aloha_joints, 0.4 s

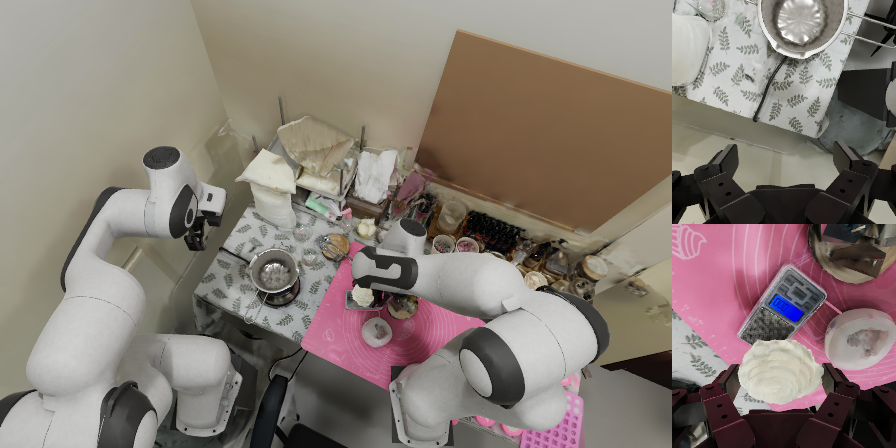R joints 41 -16 -17 -168 28 144 6, 248 -132 105, -23 28 -93, -76 -65 0, 71. L joints 1 -40 -1 -153 0 113 46, 333 311 298, -1 1 -100, -100 2 1, 85. Camera -113 -44 1244, 46 1 -89, 5 -100 2
[0.015, -0.692, -0.013, -2.675, 0.004, 1.978, 0.801, 1.00, 0.720, -0.282, -0.292, -2.937, 0.488, 2.510, 0.104, 0.84]

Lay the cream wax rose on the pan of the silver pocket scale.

[0.015, -0.692, -0.013, -2.675, 0.004, 1.978, 0.801, 1.00, 0.856, -0.006, -0.291, -2.851, 0.833, 2.651, -0.125, 0.59]
